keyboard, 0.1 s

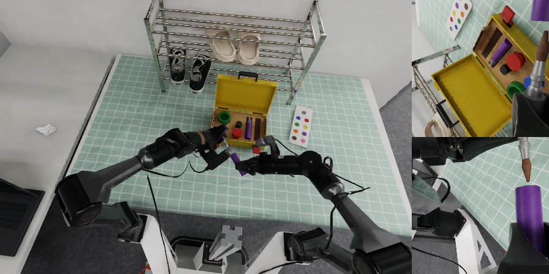R 131 696 298, -79 57 22, 60 65 46, 21. L 70 677 391, 59 65 48, -65 73 -20, 17. Camera 910, 2 87 50, 100 -3 0

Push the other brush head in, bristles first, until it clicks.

R> x21 L> d1 f1 s3 x17
